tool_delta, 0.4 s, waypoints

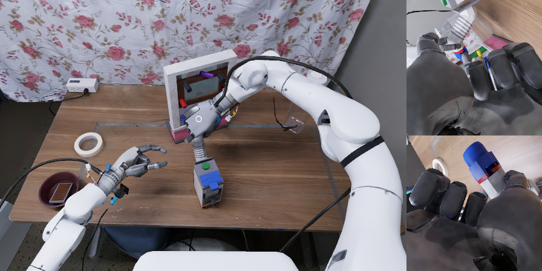R -7 744 540, -12 94 32, 95 2 31, 37, tips -41 -144 234, -38 -193 236, -13 -144 135, 8 -147 132, 29 -154 129. L -117 739 443, 97 25 4, -13 38 92, 51, tips -65 136 226, -65 198 227, -25 147 126, -5 153 128, 13 161 121. Camera 968, 1 81 59, 100 -2 0

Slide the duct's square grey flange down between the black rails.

R496497503502499501463t500500500i500501500m500500500 L500500500500500500503t500500500i500500500
